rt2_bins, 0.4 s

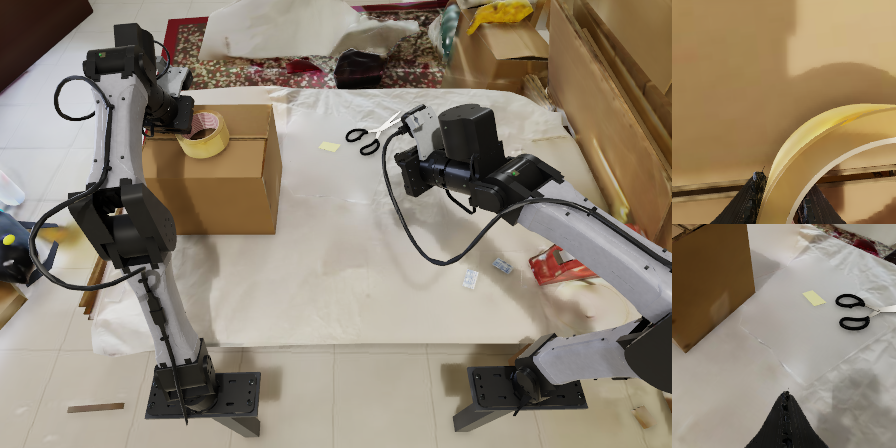R 340 -70 282, 68 48 -55, 57 -82 0, 0. L 480 361 241, 43 -6 -90, -13 -99 0, 17. Camera -162 49 844, 55 0 -84, -2 -100 -1

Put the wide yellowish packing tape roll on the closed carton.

0 128 128 128 128 128 128 255 128 128 128 128 129 128 255
